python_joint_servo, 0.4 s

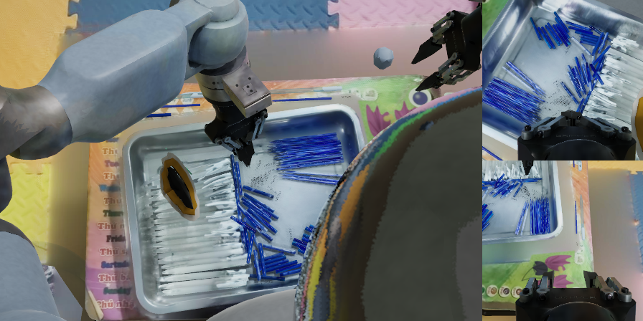R joints -10 48 -30 65 2 -11 -70, 525 -216 123, 0 41 -91, 100 0 0, 45. L joints 1 -68 58 -65 13 -18 72, 424 52 51, -25 -14 -96, -49 87 0, 2. Camera 5 84 1130, 36 -2 -93, -6 -100 0
right.servo_j([-0.172, 0.832, -0.525, 1.141, 0.027, -0.184, -1.225])
right.gripper.move(0.045)
left.servo_j([0.017, -1.187, 1.012, -1.141, 0.228, -0.309, 1.254])
left.gripper.move(0.002)

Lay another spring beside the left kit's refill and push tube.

left.servo_j([0.008, -1.105, 0.941, -1.156, 0.151, -0.134, 1.256])
left.gripper.move(0.000)
